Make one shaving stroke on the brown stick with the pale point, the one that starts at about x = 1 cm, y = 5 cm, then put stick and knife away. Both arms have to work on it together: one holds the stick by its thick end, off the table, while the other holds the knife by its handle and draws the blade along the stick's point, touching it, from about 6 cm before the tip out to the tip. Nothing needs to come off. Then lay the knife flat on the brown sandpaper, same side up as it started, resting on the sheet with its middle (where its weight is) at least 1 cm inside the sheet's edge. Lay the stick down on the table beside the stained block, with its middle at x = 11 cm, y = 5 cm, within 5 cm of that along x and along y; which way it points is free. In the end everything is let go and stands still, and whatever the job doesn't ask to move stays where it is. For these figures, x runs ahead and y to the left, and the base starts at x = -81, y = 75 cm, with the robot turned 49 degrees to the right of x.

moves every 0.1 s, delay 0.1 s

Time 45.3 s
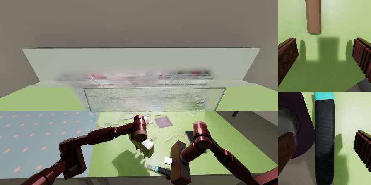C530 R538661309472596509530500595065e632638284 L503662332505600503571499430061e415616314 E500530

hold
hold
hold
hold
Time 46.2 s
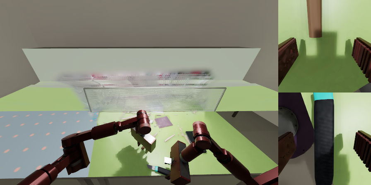C530 R538661309472596509530500595065e632638284 L506660341504600503571499430061e419611317 E500530

L508507514e506488505
L504505507e502491505
L501501503
hold
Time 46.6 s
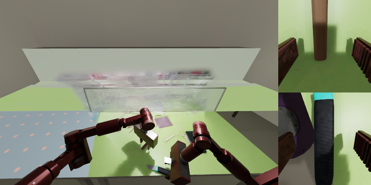C530 R538661309472596509530500595065e632638283 L510662346505600503571499430061e422607318 E500530

hold
R499506500 L497505501
R499511499 L494510501
R500512499 L496512501500501500500
R500510500 L498511500
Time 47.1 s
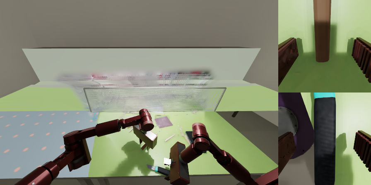C530 R537663309472596509529500596065e632639282 L509664346505600503571499429061e421608318 E500530

R500508500 L499509500
R500507500e499506491 L500507500e498495503
R500504500500500500460e498506493 L500504500500500500460e498494504
R500501499500500500460 L499501501500500501460
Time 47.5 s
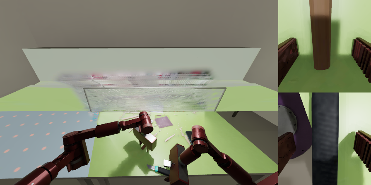C530 R538667308473596508529500596054e633640280 L508668346505600503570499428050e420608318 E500530

R500500500500500500460 L500500500500500500461
R500500500500500500471 L501500500500500500475
R500500500500500500474 L500500500500500500484
R500500500500500500475 L500500500500500500484
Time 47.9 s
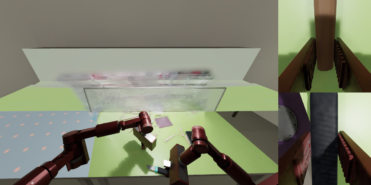C530 R538667308472596508529500596026e633640279 L508668346504600503570499429017e419608319 E500530

R500500500500500500475 L500500500500500500484
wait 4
R500490501 L501489500
R501481502 L501478500
R504470511 L503472499496496490490
R508462518 L506471497492493481490
R511460530501499510490 L507471496489491477490
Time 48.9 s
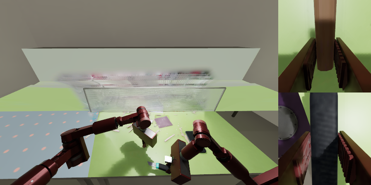C530 R539658311473596508529500596026e632638283 L510659345514599499572489431017e416607319 E500530

R513462539501497519490 L510470494488491475490
R519469545501498522490 L512470493488490474490
R519473547501498522490e522501474 L514471492488490474490
R519480547500499521490e512503480 L516474490489491475490
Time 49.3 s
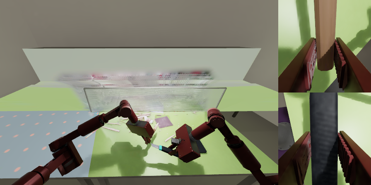C530 R546642330445583508523506597026e640635280 L516644342554583486568447449017e403618313 E500530

R516484546500498520490 L517475489489491476490
R512492538500499516490 L514481490490493480490
R507497529500499512490 L511487493492494485490
R502503519500499508490 L509491495495496490490
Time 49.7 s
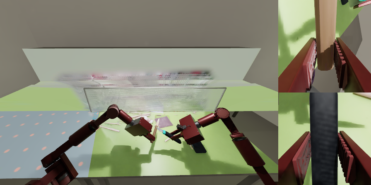C530 R551638346427568506518510598026e642636275 L522635339577561483553423465017e398629304 E500530

R498505512500499506490 L507494496497497492490
R499504506500500503490 L503497498498499496490
hold
hold
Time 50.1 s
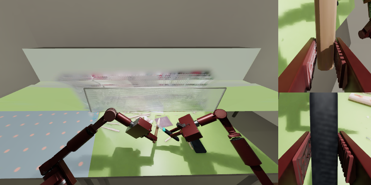C530 R551639350423564506517511598026e641637274 L523634337581555483549419469017e398633301 E500530

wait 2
R499506501
R498512502
R497512503
R496510504
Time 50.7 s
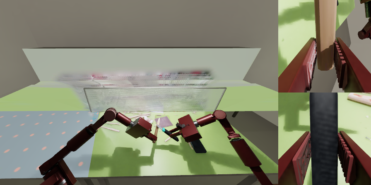C530 R550641351423563507517510598026e641638274 L523634337581555483549419469017e398633301 E500530

R496507505
R497506505
R500503506
R501501508
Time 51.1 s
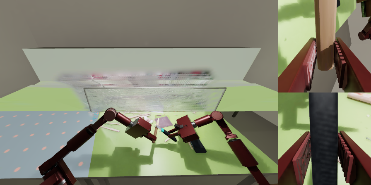C530 R549644353423563507517510598026e639639274 L523634338581556483550419469017e397633301 E500530

R502500509
R503499509
R503499510
R502500510
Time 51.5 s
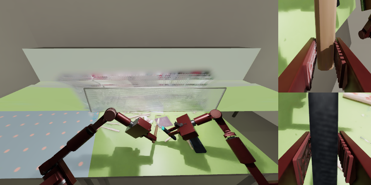C530 R550644356423563507517511598026e638638277 L523634338581556483549419469017e397633301 E500530

R502500510
R502500510
R502500510
R502500510
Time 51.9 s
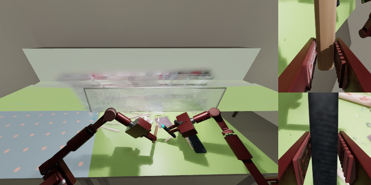C530 R551644361423563507518511598026e637637280 L523634338581556483549419469017e397633301 E500530

R502500510
R502501510
R502501510
R502501510
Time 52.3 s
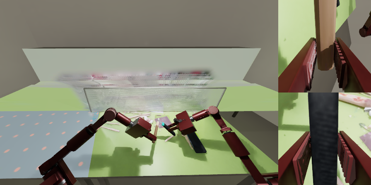C530 R552644366423563507518511598026e636636283 L523634338581556483550419469017e397633301 E500530

R502500510
R502500510
R502501511
R502502511
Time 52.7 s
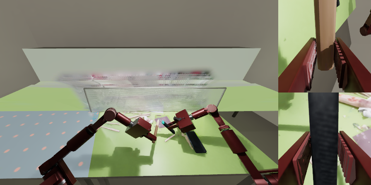C530 R553645369423563507518511598026e635634285 L523634338581556483550419469017e397633301 E500530

R502500511
R503499511
R503498511
R504498511
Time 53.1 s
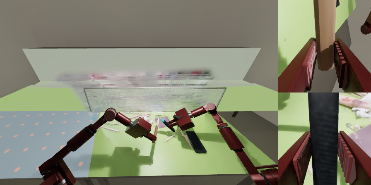C530 R554645374423563507518511598026e634633288 L523634338581556483549419469017e397633301 E500530

R503498509
R502499507
R501500503
hold
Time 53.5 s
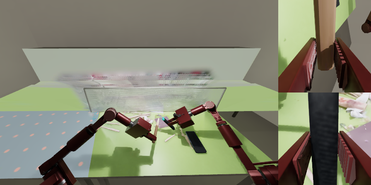C530 R555644377423563507518511598026e633631291 L523634338581556483549419469017e397633301 E500530

hold
hold
R500496506498502495490 L495502505502500505490
R501493512497505491490 L490503510503500510490
R502489522497510486490 L483506518505501518490
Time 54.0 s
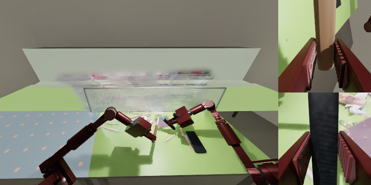C530 R556643380427568508522512597026e632628296 L521634339577561484554423467017e398628305 E500530

R503488528495513482490 L478510523507502524490
R503494534494514480490 L477514525509502527490
R503502538494515478490e466473538 L477520525509502528490
R502514533494516478490e459480532 L480527521509502529490
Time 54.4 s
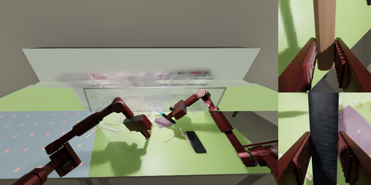C530 R557642391449585513542512590026e627619306 L513641348552584489575448459017e402616315 E500530

R499524526493516478490 L484531516509502529490
R500530517493515479490 L490532510508502527490
R500529512494513481490 L493532507508502526490
R500528507497507489490e470503504 L496531504505502516490
